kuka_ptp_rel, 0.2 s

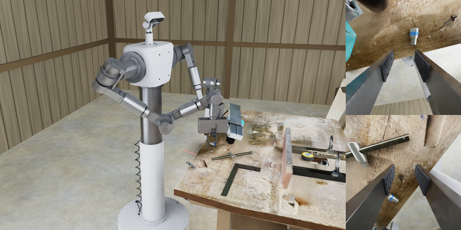R joints 140 -116 -108 -61 -2 116 87, 416 -3 68, 0 0 -100, -83 -56 0, 38. L joints -111 -98 147 -113 -23 132 -62, 354 169 88, -7 0 -100, -15 -99 1, 39. Torso joints 356. Base. Head 0 46. Camera 997 -1597 875, -44 83 -34, 88 47 0

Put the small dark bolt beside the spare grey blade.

R: PTP_REL {A1 2.68, A2 0.01, A3 -6.60, A4 4.56, A5 7.57, A6 -2.53, A7 6.55}
L: PTP_REL {A1 2.76, A2 -1.29, A3 -4.79, A4 -8.96, A5 7.10, A6 9.75, A7 11.14}
L: GRIP(39.4)
SET_torso({t1 5.0})
SET_base({forward 0.1, left 0.2, turn_left 0.04})
